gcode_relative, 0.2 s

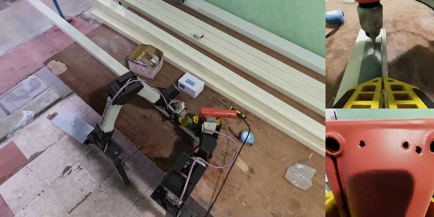R 366 -119 197, 82 57 1, 57 -82 1, 74. L 343 -28 59, -3 -92 -38, -100 3 1, 2. Camera -152 -299 1107, 40 34 -85, 65 -76 0

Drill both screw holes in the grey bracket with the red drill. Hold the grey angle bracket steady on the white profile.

T1 G91 G1 X-0.4 Y0.3 Z0.1 A0.2 B0.3 C0.5 S32.4
T2 G91 G1 X0.0 Y0.0 Z0.0 A0.0 B0.0 C0.0 S0.0
